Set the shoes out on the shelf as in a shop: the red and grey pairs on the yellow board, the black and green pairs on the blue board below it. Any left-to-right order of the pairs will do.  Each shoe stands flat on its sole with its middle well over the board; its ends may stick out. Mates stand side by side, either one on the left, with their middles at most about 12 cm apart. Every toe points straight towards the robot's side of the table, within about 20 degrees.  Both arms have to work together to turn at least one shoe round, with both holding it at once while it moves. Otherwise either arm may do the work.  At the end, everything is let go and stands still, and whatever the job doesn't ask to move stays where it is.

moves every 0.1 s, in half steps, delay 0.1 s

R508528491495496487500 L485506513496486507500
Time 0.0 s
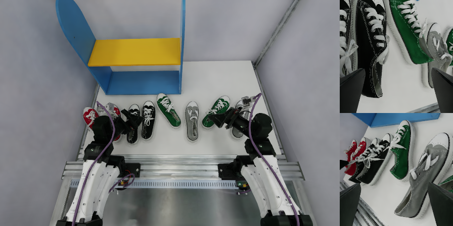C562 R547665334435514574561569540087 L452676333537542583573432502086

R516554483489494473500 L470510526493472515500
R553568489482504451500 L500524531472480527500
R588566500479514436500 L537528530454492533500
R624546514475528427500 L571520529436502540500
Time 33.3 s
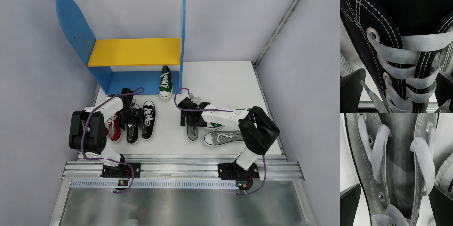C562 R527713342504591541600498495086 L438713336501600503600499505086

L500510502
L500508500
hold
hold
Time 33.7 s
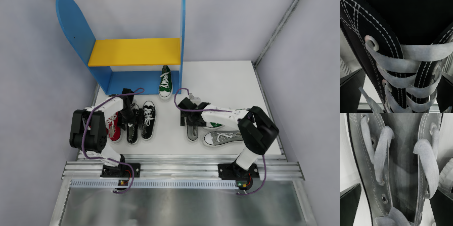C562 R527713342503591541600499496086 L438714337501600502600499505086

hold
R502500500 L500498498498500500500
R502500498498500498500 L501498496
R513496488495500495460 L499490485492500500460
R521490480490500490460 L498482473487500501460
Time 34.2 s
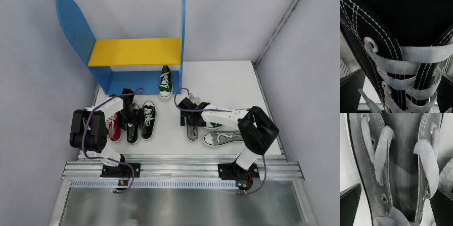C562 R527713342503591541600499496081 L438714337501600502600499505081

R521466480490492490460 L494458468483502503460
R519440479488484487460 L492432461481504502460
R521410490488460489460 L492394470481520502460
R519384506491438494460 L493364494490532500460
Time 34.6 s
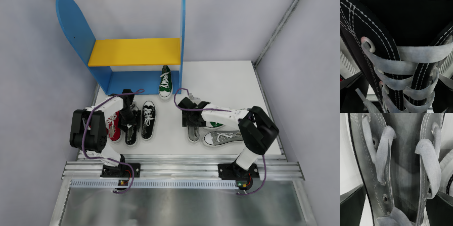C562 R528712340505593536600495499072 L438712332500600494600500504072

R523360538499418506490 L508344528501558496490
R529344564505408513490 L521338543508576493490
R531350576509396516490 L543354540508596493490
R530364578511388517490 L555376530505608495490
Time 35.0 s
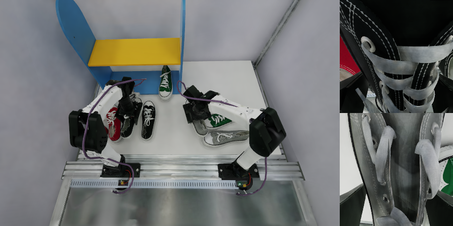C562 R532698345494595530595497530072 L440693339500600497598499478072

R523394572513378515490 L564410518498616498490
R520416570514372513490 L567430512496620499490
R516454567512370511490 L571444511498622498490
R513482566510368508490 L577452514501624496490
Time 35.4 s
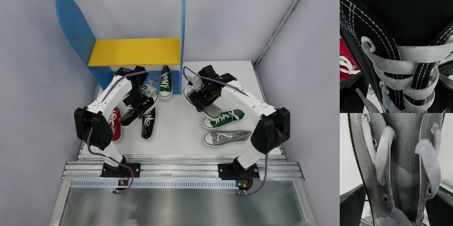C562 R538684357474593525570500571072 L452681345501600499571499429072

R512508558510370508490 L583462514503624495490
R511520553512372511490 L587470514504624493490
R515534546514376513490 L591482513504624493490
R519544543514378513490 L594490512504624493490
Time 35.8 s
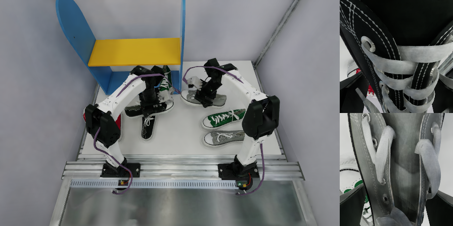C562 R544690367466594507523501597072 L466679347500600498517498402072

R529556537511398515490 L599502513506624491490
R538562531509414514490 L603510516508624490490
R532556521507444514490 L608522521511622488490
R524550513507466514490 L610534523511620486490
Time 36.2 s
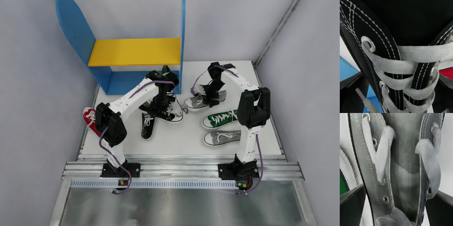C562 R551704372465593492479501598072 L479682347499600498459498409072

R505542497501480515490 L606560520511610488490
R493544486497488514490 L600582519511602488490
R487530485493492513490 L574604510506576493490
R485518485493494513490 L551614503501556494490
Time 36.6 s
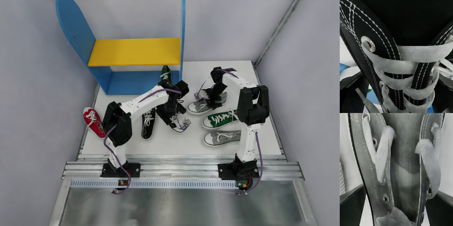C562 R555712373465593489469500595072 L492694348500600500419500442072

R485508485494496511490 L529600500499532494490
R485508485494496511490 L516582499499518494490
R485508483492496510490 L512554501499508494490
R486508481492496510490 L507538497497504495490
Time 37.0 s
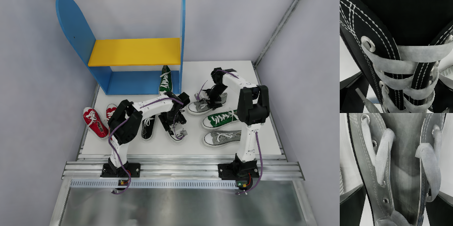C562 R556713373465593489469500595072 L494712346497600497410496457072

R487496463484496509515 L507520497
R492484443474498507515 L503512495
R492442441474498507514 L502512492
R494400443474498505500 L502512492
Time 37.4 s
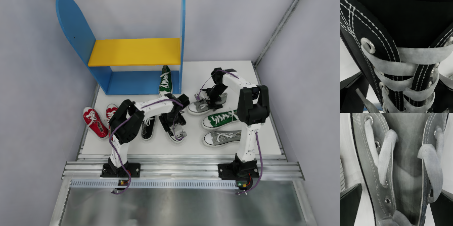C562 R556713371465593487469502595084 L494714346497600497409496458072

R490370478488506508500 L502512492
R489354504502514511500 L498512489494500499490
R518374510504538511500 L485502476489500506515
R551394503502560511500 L471492463483500511515
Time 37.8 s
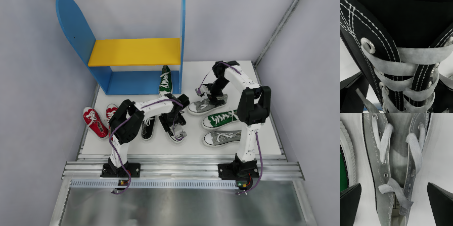C562 R555700373464592487471502596085 L494714346497600497409496458072

R596406492498584512500 L471450463483500511514
R625410490496598511500 L471406463483500511500
R634416487498604512500 L493374476488486499500
R629422491498604512500 L512352484492470490500
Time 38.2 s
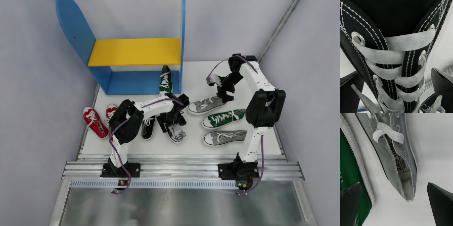C562 R571690375461592502508502600085 L492711344493600493410491458086

R624428494499604512500 L524374485488434479500
R622428495501604513500 L528406482480404471500
R625424500506602509500 L528438485473376464500
R627416507511598506500 L527454498470360459500
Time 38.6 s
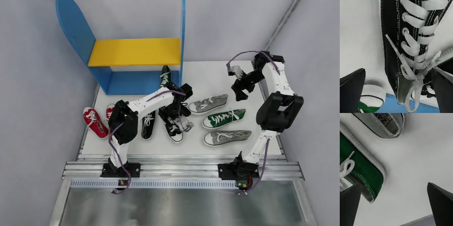C562 R594684374464592518557506582085 L498696345504600491422498438086

R610414513516578501500 L527456516475350452500
R591418515519558498500 L535450530485346444500
R551438511515534497500 L531442529494346440500
R523454507513518499500 L525436528501346437500
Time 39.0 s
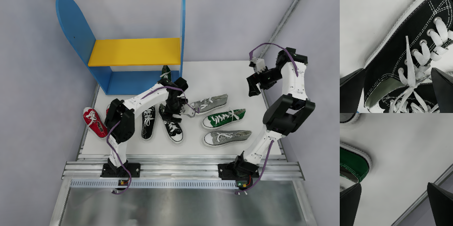C562 R611677376474591534583503555085 L498696346525597492477498403086

R505464503508510500500 L518434530511346437500
R503466503508506500500 L511436537520344437500
R503466503509504498500 L494442540530340445500
R503466505509504498500 L485444540537336449500
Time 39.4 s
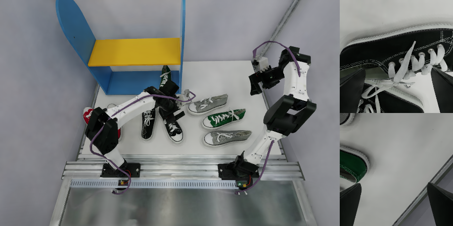C562 R613676376476590535586503551085 L496693346539590520544500410086

R503466503509502498500 L481446531546338455500
R503466505511502498500 L473448521551338460500
R502470502509502498500 L463454513556344469500
R500478498506502499500 L452458504560350478500
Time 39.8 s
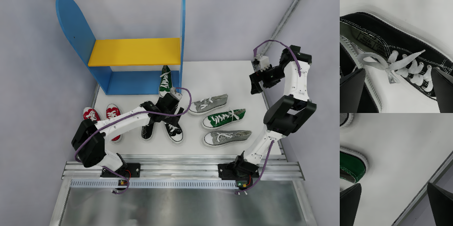C562 R613675377476590537586502551085 L493691344522580556590505458086

R498480498 L449458497558362488500
R498484498 L447464491553374499500
R498492500 L482456508549396500500
L510448521547416498500
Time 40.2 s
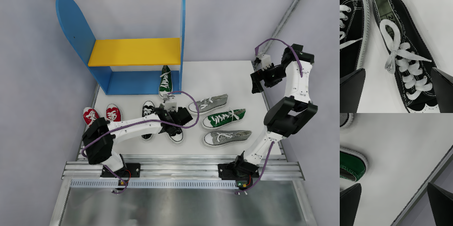C562 R613672376478589539587500550085 L491690340484567573599507514086

R498504502 L527460528540442494500
R498504502 L528478531535462491500
R498504502 L499492522525478497500
R498504502 L486498517518486502500
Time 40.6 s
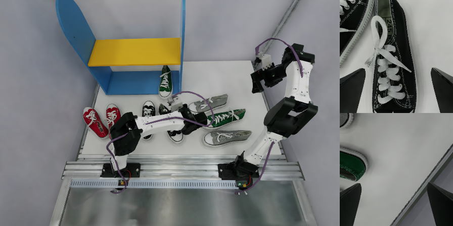C562 R613672376478589539587500550085 L498691342466558574591502541086

R498504502 L485492513516492503500
R498504502 L483488513513496507500
R498504502 L483488511513496507500
R500504502 L483488511510498508500
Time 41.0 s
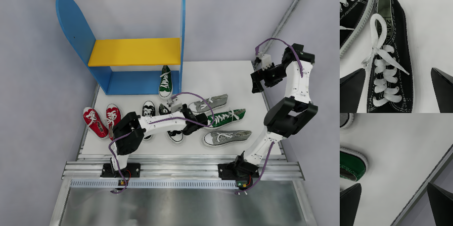C562 R613672376477589540587500550085 L498692342464557574590499544086

R500504502 L483486511510498508500
L483486511510498508500
R500504500 L483486511510498508500
R500504500 L486488509510498508500
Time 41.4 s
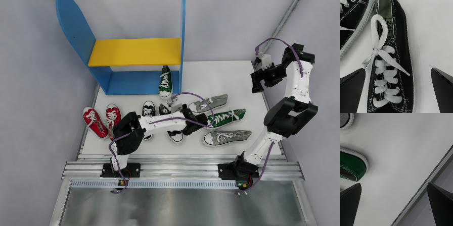C562 R613672376477589540587500550085 L497692343464556574590499544086

R500504500 L488490508507498506500
R500504500 L491494504
R500504500 L495498503
hold
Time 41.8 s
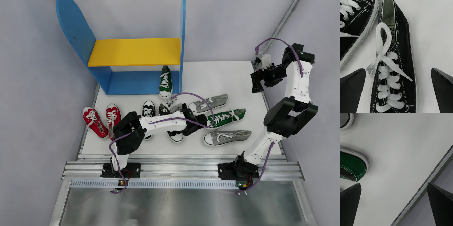C562 R613672376477589540587500550085 L496690344462552576589501545086

hold
R500504500
hold
L513510507502500490500
L526518512506500483500
L521550508506502483500
L515576505505502487500
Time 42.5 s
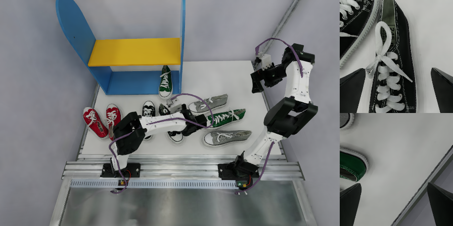C562 R613672376477589540587500550085 L496692344462552577589499545086

L498590500501502494500
L494586499500502500500
L498566500
L503548503498502500500
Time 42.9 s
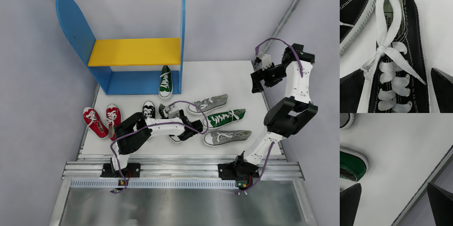C562 R613672376477589540587500550085 L493705342462551577589500545086

L507528504
L506528501
L504518501
L506512499
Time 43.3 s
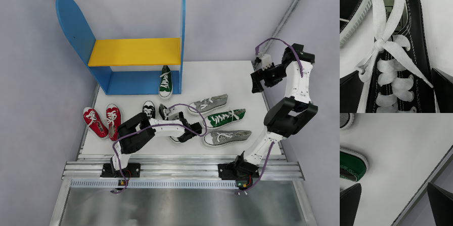C562 R613672376477589540587500550085 L493709343462550578590499544086

L504510499496502501500
L502508498
L495502495492502507460
L486492491490500510460
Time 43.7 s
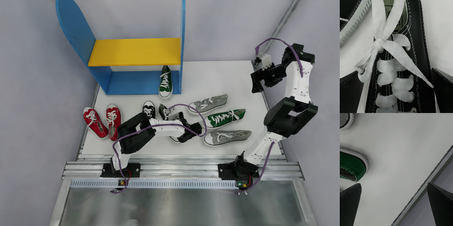C562 R613672376477589540587500550085 L493709343462550578590499544081

L486466491489504514460
L487440493489506514460
L483404503489514514460
L488368516492522509490
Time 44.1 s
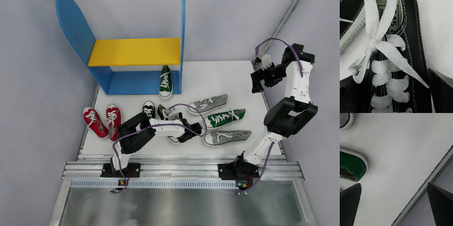C562 R613672376477589540587500550085 L491708342460551577590506543077

L472330537498530498490
L454308552502536492490
L428320560504542489490
L416344566506548491490
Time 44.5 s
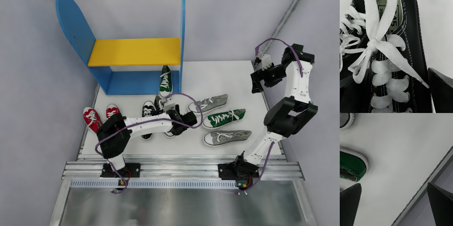C562 R613672376477589539587500550085 L484688346468553579594507533077

L417380574512558490490
L425398584519568488490
L422420600532568484490
L418428617546566483490
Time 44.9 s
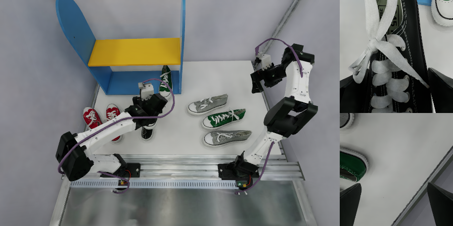C562 R613672376477589539587500550085 L462676354482555581598505519077

L417464623552554486490
L420492626555546491490
L446536601538536494490
L467566579524530495490
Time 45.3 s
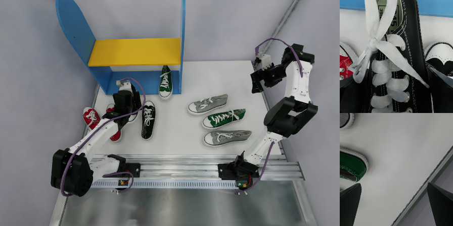C562 R613672376477589539587500550085 L437687365490554584599502511077

L502534560522526494490
L519492553526524493490
L530440560539520492490
L531416564543518491490
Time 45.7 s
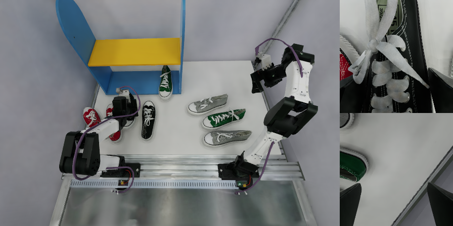C562 R613672376477589539587500550085 L431705365493562578600503506077

L529422557539514492490
L524430550534514493490
L525432548532512493490
L523432548532512493490
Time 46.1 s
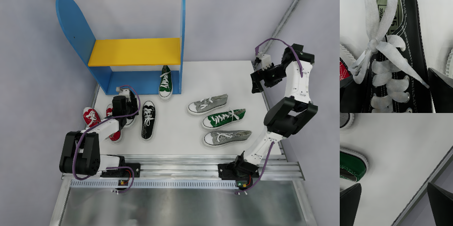C562 R613672376477589539587500550085 L432704367495560580600502504077

L523434548532512494490
L516438542529508496490
L511444537525504497490
L506452532521502496490
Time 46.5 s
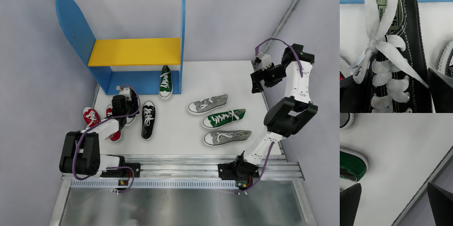C562 R613672376477589539587500550085 L434701369500555583600500500077

L503460525517500497490
L502466519513500499490
L501474515510498500490
L498482508
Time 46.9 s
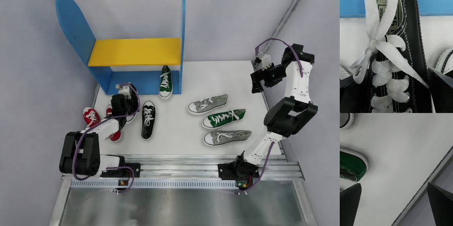C562 R613672376477589539587500550085 L435697372501549587600499499077

L497494503
L498504498
L498506498
L498506498
